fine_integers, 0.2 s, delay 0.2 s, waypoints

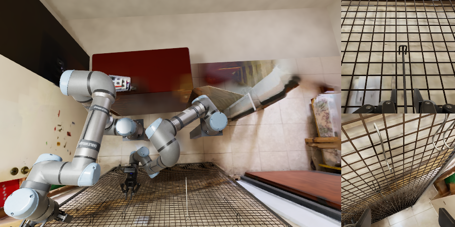R 405 -518 1595, 41 -19 -89, -40 -92 1, 88. L 445 -305 1233, 84 -4 54, -4 -100 0, 27. Camera 151 -21 2401, -20 1 -98, 6 100 0
40537,-51787,159482,28969,-5964,6820,8759,44502,-30533,123272,14868,-351,27308,2693

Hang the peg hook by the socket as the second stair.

40539,-51783,159449,28963,-5978,6817,8760,44546,-30589,123615,14821,-286,27313,2647
